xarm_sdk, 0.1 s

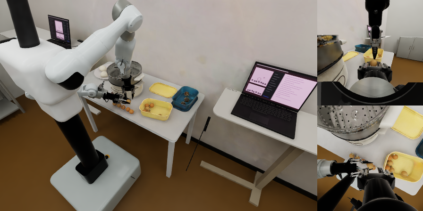R 393 -130 132, 0 0 -100, 53 -85 0, 44. L 391 -119 95, 49 -82 -30, -86 -51 0, 35. Camera -252 -836 913, 61 42 -68, 57 -82 0
right.set_servo_cartesian([392.7, -129.5, 131.7, -179.8, 0.0, 31.8])
right.set_gripper_position(421)
left.set_servo_cartesian([390.9, -118.8, 95.1, -180.0, -72.6, -59.3])
left.set_gripper_position(337)

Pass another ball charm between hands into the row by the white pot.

right.set_servo_cartesian([399.9, -138.6, 135.9, -179.8, 0.0, 32.8])
right.set_gripper_position(426)
left.set_servo_cartesian([386.8, -85.9, 85.3, -180.0, -72.1, -60.7])
left.set_gripper_position(224)
